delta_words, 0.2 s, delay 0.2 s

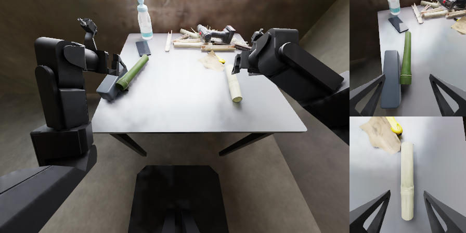R 297 303 403, 6 90 42, 99 -1 -13, 72. L -247 259 386, 19 67 72, 97 0 -25, 99. Base. Camera 396, 0 86 50, 100 0 0

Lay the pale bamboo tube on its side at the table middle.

R left 2 down 10 away 6 tipaway 1 ccw 1 open 1 L right 0 close 1 B500500500
